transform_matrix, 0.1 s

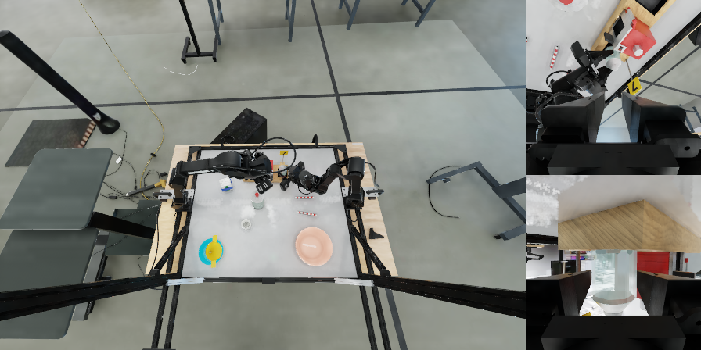R 182 -90 58, 65 70 -30, -74 67 -2, 48. L 68 26 281, 40 -36 -84, 83 53 16, 19. Camera -295 0 1026, 42 2 -91, 0 -100 -3
right matrix: -0.190 -0.740 0.645 0.182 -0.231 0.673 0.703 -0.090 -0.954 -0.015 -0.299 0.058; gripper: 0.048
left matrix: -0.389 0.831 0.397 0.068 0.767 0.531 -0.360 0.026 -0.510 0.164 -0.844 0.281; gripper: 0.019

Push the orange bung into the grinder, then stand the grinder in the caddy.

right matrix: -0.192 -0.740 0.644 0.182 -0.234 0.672 0.703 -0.090 -0.953 -0.016 -0.302 0.058; gripper: 0.013
